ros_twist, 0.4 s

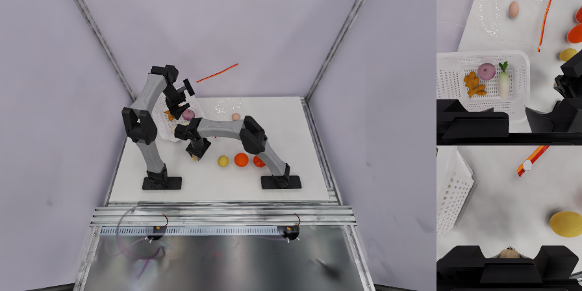R 121 136 68, 14 1 -99, -51 -85 -8, 39. L 317 236 196, 8 -23 -97, -93 -38 1, 74. Camera -339 -6 955, 51 2 -86, 0 -100 -2

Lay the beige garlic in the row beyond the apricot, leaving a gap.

right_twist: {linear: {x: -0.009, y: 0.006, z: -0.069}, angular: {x: -0.07, y: 0.02, z: -0.02}}
right_gripper: {position: 0.013}
left_twist: {linear: {x: 0.000, y: 0.000, z: 0.000}, angular: {x: 0.00, y: 0.00, z: 0.00}}
left_gripper: {position: 0.074}
